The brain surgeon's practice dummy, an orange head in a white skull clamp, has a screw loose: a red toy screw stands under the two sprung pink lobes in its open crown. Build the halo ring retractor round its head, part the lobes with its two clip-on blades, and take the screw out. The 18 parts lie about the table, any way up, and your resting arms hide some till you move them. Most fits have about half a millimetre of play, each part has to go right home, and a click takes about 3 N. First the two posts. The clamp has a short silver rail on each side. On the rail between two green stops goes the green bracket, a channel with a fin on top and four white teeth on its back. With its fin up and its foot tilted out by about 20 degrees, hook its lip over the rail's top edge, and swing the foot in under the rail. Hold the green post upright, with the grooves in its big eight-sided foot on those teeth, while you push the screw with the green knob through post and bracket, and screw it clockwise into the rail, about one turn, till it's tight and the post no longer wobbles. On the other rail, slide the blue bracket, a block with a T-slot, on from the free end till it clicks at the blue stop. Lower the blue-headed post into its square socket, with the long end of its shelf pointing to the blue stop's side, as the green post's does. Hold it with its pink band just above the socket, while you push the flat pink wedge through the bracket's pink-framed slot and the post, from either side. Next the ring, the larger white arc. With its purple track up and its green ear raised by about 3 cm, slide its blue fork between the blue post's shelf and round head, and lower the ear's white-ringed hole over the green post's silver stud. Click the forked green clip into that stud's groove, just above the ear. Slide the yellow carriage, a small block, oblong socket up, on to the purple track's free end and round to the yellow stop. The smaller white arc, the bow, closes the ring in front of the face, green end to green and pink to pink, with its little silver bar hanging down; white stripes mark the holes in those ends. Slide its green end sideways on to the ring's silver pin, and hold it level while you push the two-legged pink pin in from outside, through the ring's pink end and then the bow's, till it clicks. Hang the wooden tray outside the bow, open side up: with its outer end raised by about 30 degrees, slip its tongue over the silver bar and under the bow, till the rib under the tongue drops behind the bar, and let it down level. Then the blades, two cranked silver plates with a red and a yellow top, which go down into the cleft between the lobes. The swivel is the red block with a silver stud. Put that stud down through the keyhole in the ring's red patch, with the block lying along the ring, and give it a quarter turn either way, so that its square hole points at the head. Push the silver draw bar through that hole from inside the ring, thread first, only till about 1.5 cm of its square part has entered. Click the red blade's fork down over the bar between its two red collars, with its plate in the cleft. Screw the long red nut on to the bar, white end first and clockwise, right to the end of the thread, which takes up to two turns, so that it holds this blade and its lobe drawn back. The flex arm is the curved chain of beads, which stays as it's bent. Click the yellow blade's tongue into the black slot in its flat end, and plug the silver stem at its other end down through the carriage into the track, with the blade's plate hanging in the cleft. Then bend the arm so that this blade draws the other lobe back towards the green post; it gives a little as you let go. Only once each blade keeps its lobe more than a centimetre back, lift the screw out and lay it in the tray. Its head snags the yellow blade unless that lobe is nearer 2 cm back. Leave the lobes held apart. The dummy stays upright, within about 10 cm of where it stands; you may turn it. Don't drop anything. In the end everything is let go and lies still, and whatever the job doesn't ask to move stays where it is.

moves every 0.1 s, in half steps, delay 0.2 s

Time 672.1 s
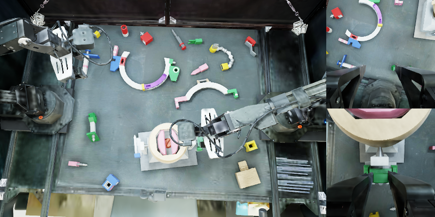C575 R532712279476597494511496401022 L440679329532594507474501597050

R489496496
R490496496
R492498499
R494498499
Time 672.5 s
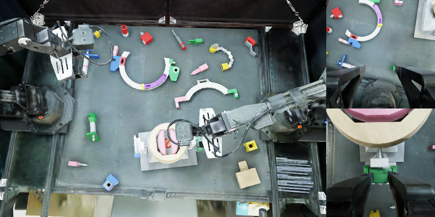C575 R531712279478597494511496401022 L440679329532594507474501597050

R494498499
R494500497
R494500497
R494498497
R494496497
R494496497
R494498497
R494498497
R494498497
R494498497
R494498497
R494498497
R496498497
R496498499
hold
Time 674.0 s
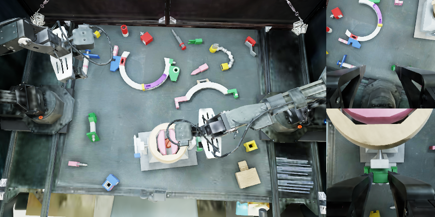C575 R531711279478597493511496401022 L440679329532594507474501597050

hold
R498504500
R498508500
R500510500
R502512500500500498490
R506514501
R510518502503500494490
R516520503505500493490
R520522503505502493490
R519522505505502495490
R517520505503502494490
R519522505503500494490
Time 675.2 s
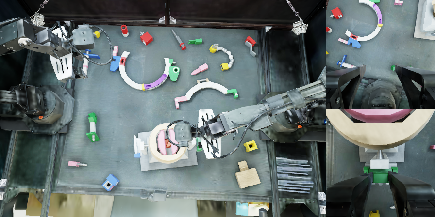C575 R531713279478597494511497401022 L440679329532594507474501597050

R521524506503500494490
R521522506503502494490
R519518505503502494490
R520518503503500492490
